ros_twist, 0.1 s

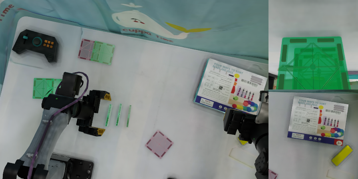R 279 -271 303, 47 0 -89, 3 -100 2, 93. L 205 126 53, 0 -63 -78, 100 1 -2, 92. Camera 220 32 1087, 9 1 -100, 20 -98 1

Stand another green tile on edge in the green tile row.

right_twist: {linear: {x: 0.000, y: 0.000, z: 0.000}, angular: {x: 0.00, y: 0.00, z: 0.00}}
right_gripper: {position: 0.093}
left_twist: {linear: {x: 0.008, y: 0.064, z: 0.066}, angular: {x: 0.05, y: -0.04, z: -0.02}}
left_gripper: {position: 0.093}
